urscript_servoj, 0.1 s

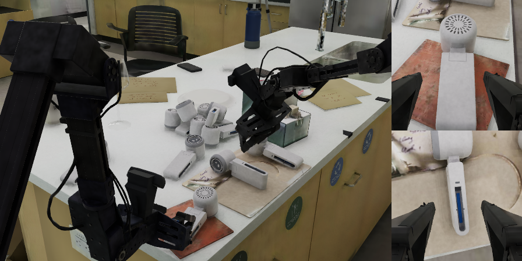R joints 14 40 -17 6 35 -26, 598 -129 119, 49 19 -85, 56 -81 14, 47. L joints -24 39 45 11 -69 0, 404 65 70, 78 -56 -27, -59 -81 0, 62. Camera -285 107 577, 90 -10 -42, -11 -99 0
servoj([0.2524, 0.6905, -0.2993, 0.0966, 0.6113, -0.4611]) # right
rq_move(65) # right
servoj([-0.4217, 0.6775, 0.7896, 0.1997, -1.2118, -0.0023]) # left
rq_move(5) # left

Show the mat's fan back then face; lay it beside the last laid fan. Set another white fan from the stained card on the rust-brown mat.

servoj([0.2540, 0.7099, -0.3088, 0.0944, 0.6013, -0.4571]) # right
rq_move(67) # right
servoj([-0.4460, 0.7109, 0.7670, 0.1824, -1.2064, -0.0026]) # left
rq_move(1) # left
